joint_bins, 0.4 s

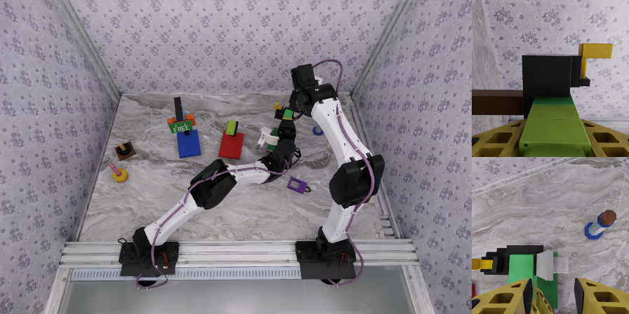R joints 14 104 105 -58 18 29, 457 -240 243, 58 -19 -79, -34 -94 -3, 30. L joints -61 151 114 42 -50 -89, 457 -195 153, 99 -14 4, -4 3 100, 31. Camera -169 -1 957, 50 0 -86, 0 -100 -1

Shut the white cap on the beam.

124 123 122 130 126 124 83 128 128 128 128 128 128 55
